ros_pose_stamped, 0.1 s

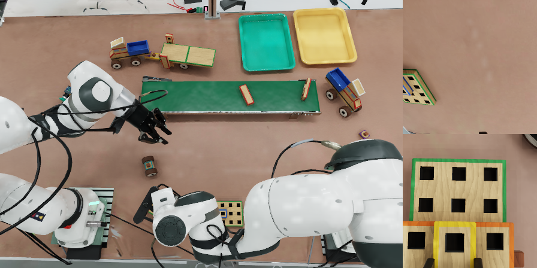R -14 172 95, 15 22 -96, 89 -46 3, 31. L 234 165 213, -36 -61 -71, 93 -23 -27, 39. Camera -22 4 1024, 31 4 -95, 1 -100 -4
right_pose: {position: {x: -0.0136, y: 0.1717, z: 0.0946}, orientation: {x: -0.847, y: -0.515, z: -0.121, w: 0.056}}
right_gripper: {position: 0.0310}
left_pose: {position: {x: 0.2337, y: 0.1649, z: 0.2134}, orientation: {x: 0.696, y: 0.608, z: -0.362, w: 0.122}}
left_gripper: {position: 0.0392}

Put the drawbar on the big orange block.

right_pose: {position: {x: 0.0256, y: 0.1337, z: 0.1280}, orientation: {x: -0.834, y: -0.537, z: -0.111, w: 0.068}}
right_gripper: {position: 0.0000}
left_pose: {position: {x: 0.2336, y: 0.1651, z: 0.2135}, orientation: {x: 0.696, y: 0.608, z: -0.362, w: 0.121}}
left_gripper: {position: 0.0394}
